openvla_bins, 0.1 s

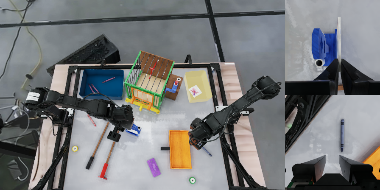R 333 231 956, 13 51 85, -75 61 -25, 30. L -83 173 940, 40 50 77, -37 86 -37, 2. Camera 1026, -1 -40 -92

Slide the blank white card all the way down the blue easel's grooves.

128 128 128 128 128 128 97 128 128 129 128 128 128 0
